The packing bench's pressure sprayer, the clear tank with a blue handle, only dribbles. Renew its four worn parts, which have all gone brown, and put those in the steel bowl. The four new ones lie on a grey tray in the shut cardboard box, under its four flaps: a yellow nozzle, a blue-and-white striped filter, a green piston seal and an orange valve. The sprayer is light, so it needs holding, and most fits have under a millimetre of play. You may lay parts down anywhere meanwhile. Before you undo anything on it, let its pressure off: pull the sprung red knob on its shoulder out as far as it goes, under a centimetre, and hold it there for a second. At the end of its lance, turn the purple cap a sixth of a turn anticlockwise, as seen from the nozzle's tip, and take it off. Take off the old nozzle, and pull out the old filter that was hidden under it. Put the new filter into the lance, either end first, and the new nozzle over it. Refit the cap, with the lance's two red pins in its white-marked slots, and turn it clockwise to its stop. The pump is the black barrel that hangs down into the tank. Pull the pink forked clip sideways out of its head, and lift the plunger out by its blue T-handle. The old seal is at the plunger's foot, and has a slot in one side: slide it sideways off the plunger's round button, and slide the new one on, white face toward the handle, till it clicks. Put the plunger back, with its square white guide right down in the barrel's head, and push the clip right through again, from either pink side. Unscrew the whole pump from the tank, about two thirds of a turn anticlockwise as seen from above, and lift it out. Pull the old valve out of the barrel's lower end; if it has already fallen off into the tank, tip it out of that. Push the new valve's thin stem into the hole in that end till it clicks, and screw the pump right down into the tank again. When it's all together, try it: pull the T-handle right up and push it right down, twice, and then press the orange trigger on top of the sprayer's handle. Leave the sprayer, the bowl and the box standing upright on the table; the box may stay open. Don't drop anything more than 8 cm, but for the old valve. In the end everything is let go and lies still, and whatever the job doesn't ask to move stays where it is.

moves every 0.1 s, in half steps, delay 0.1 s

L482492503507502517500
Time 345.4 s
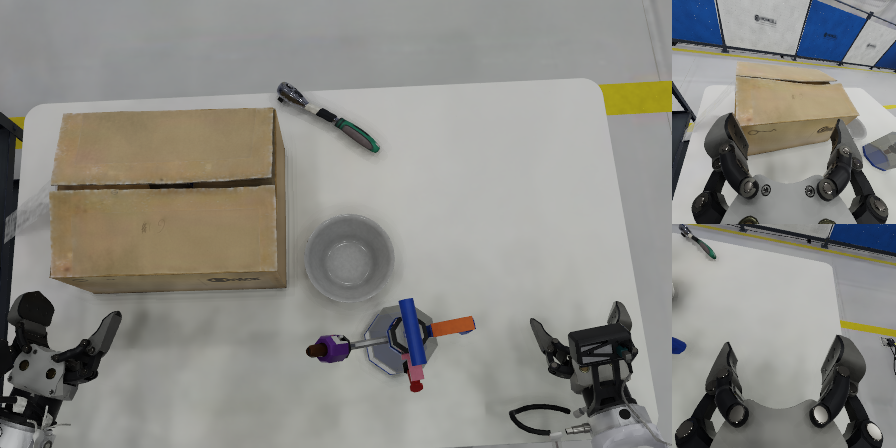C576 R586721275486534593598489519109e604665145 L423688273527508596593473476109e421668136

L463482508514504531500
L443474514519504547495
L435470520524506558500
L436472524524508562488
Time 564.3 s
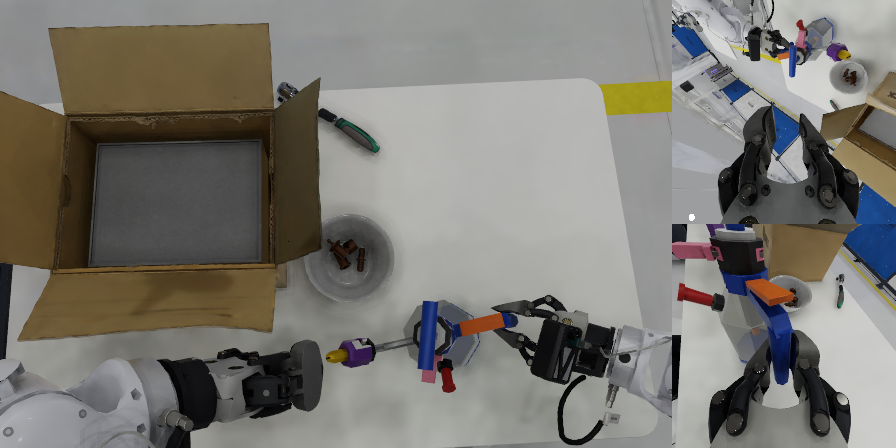C576 R549712270409524534531485594017e629650187 L491647251572567520430571511030e396570190

R442544496489504539490 L488488499
R460536495492502526490
R474526496495500512490
R490516499
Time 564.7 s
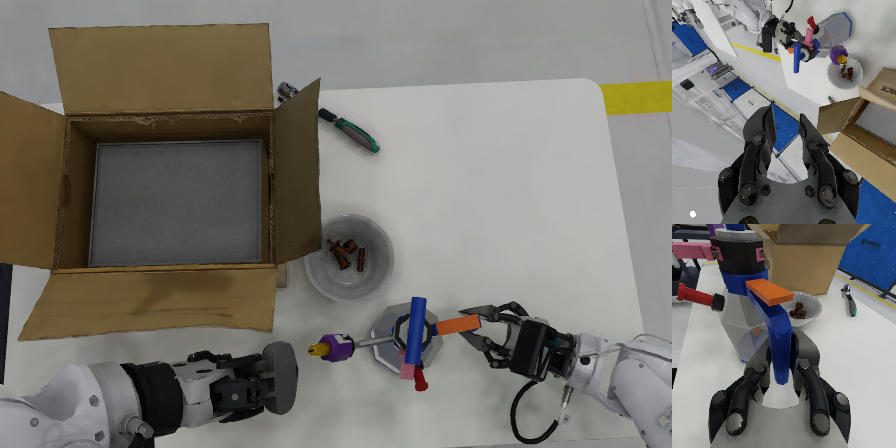C576 R543718269407512534534493594017e621660189 L490646251572567521431571511030e393571186

R492514497
R494508496
R496504496
R496504496
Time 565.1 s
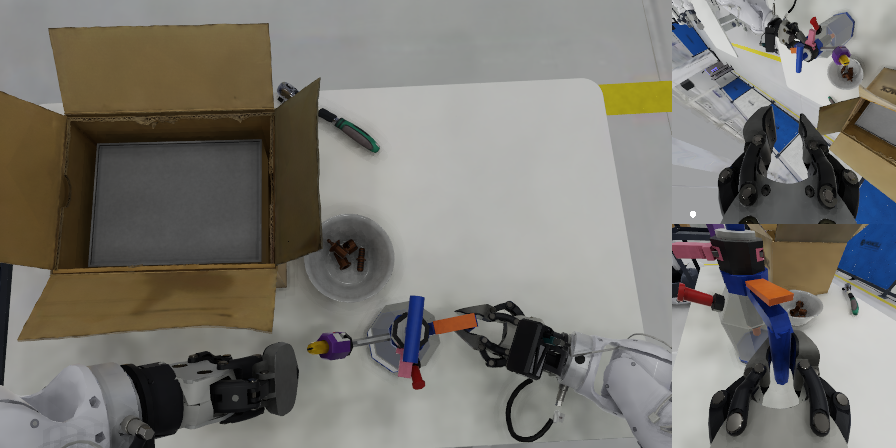C576 R542719270407511534534494594017e620661190 L490646250572567521431571511030e393571186

R496504496
R496504496
R496504494
R496502496
R498502496
R498502496
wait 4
R500502500500500500528
R500502500500500500528
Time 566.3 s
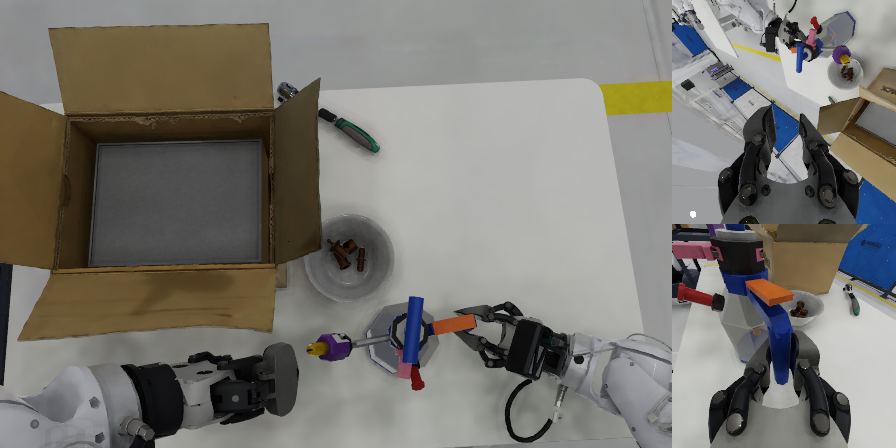C576 R542719269407511534533494594020e620661190 L490646250572567521431571511030e393571186

R500502500500500500523
R504502500500500500506
hold
hold
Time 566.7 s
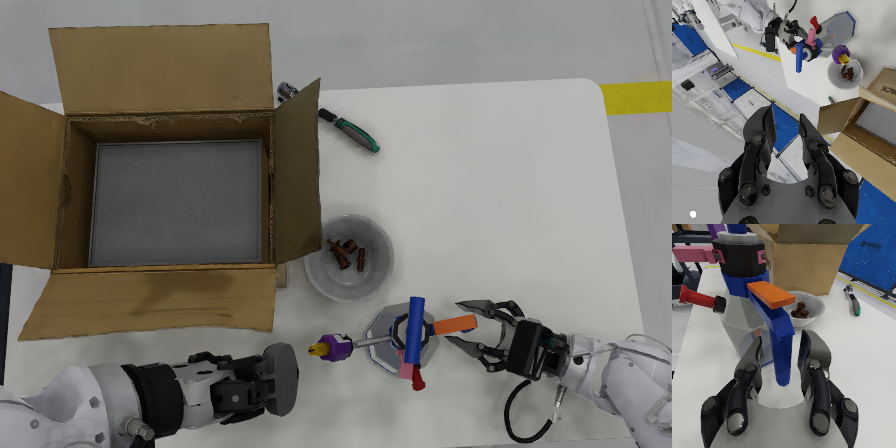C576 R542719269406510534533494594044e621660189 L490646250572567521431571511030e393571186

hold
R537496488
R574492475
R594496466
R592496468
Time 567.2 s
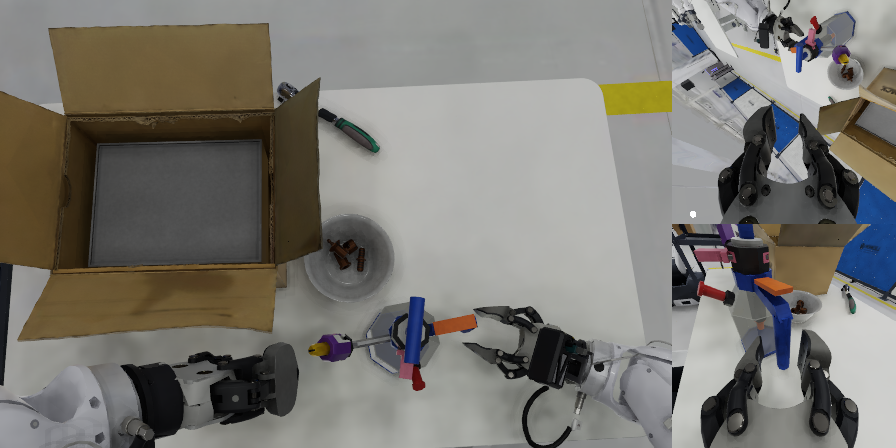C576 R554717264406509533533494594044e624657188 L490646250572567521431571511030e393571186

R555500482
R522504494
hold
hold
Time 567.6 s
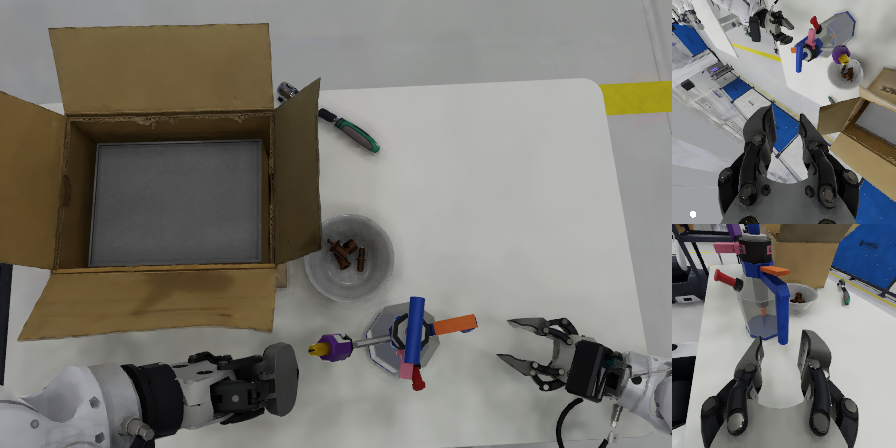C576 R559718263406510534533494594044e627654186 L490646250572567521431571511030e393571186

hold
hold
hold
hold
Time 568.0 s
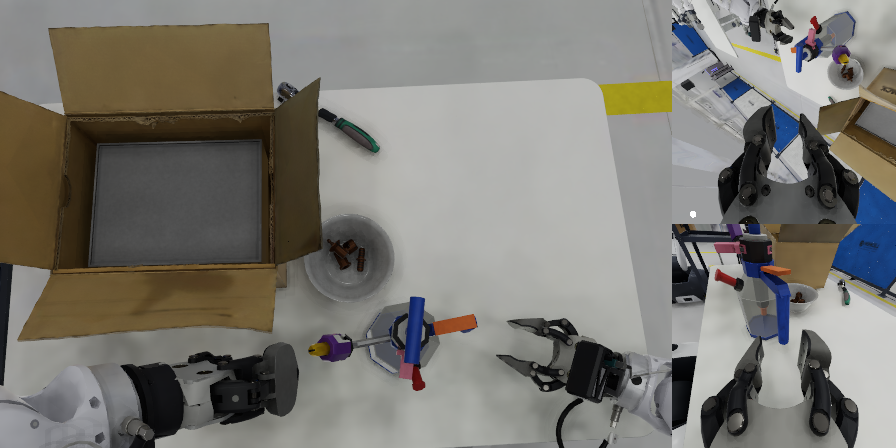C576 R559718263406510534533494594044e627654186 L490646250572567521431571511030e393571186

hold
hold
hold
hold
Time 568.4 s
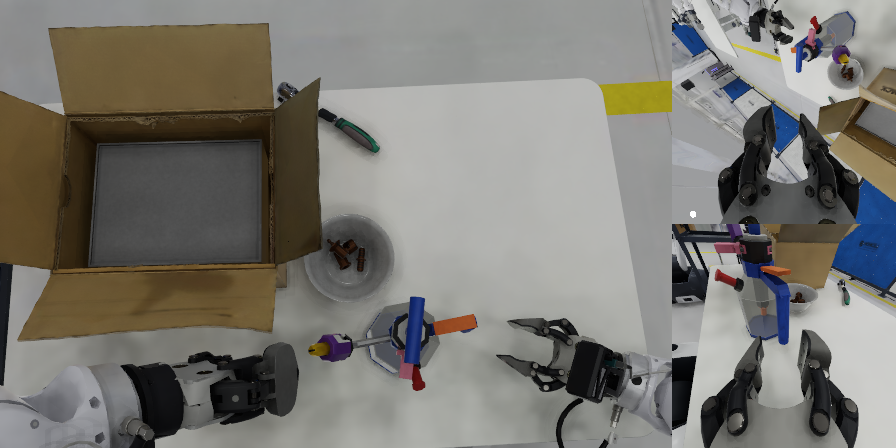C576 R559718263406510534533494594044e627654186 L490646250572567521431571511030e393571186

hold
hold
hold
hold
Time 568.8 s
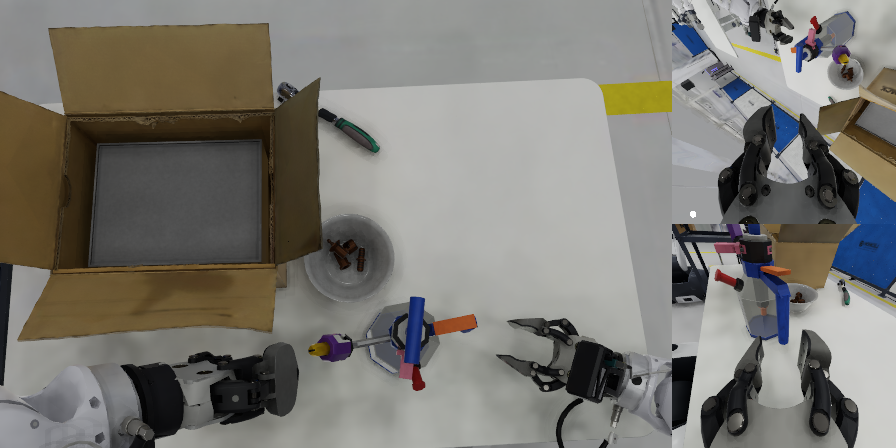C576 R559718263406510534533494594044e627654186 L490646250572567521431571511030e393571186

done
